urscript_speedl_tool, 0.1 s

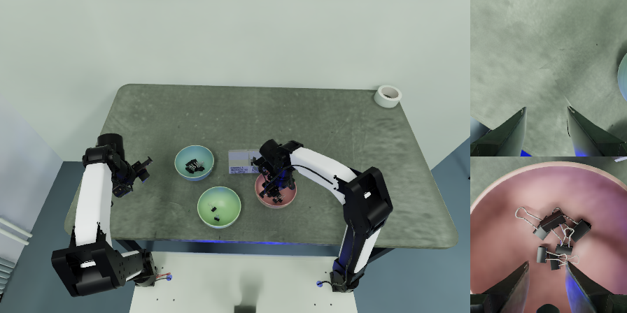R 155 858 439, -1 100 1, 77 0 64, 29. L -301 759 408, 1 97 24, 76 -16 63, 35. Camera 922, 1 83 56, 100 -1 0

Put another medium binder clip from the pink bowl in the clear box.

speedl(in_tool([0.023, 0.023, -0.055, 0.02, 0.00, -0.68]), a=5) # right
rq_move(155) # right
speedl(in_tool([0.000, 0.000, 0.000, 0.00, 0.00, 0.00]), a=5) # left
rq_move(156) # left
